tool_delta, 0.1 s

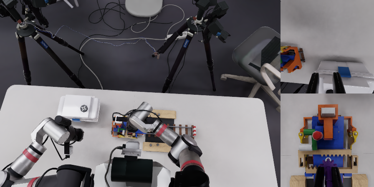R -65 1238 290, -26 96 2, 10 0 100, 10. L -356 1144 208, 12 99 8, -99 11 9, 21. Camera 1358, -1 93 37, 100 1 0

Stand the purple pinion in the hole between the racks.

R500500502499500498490 L500500500500500500499
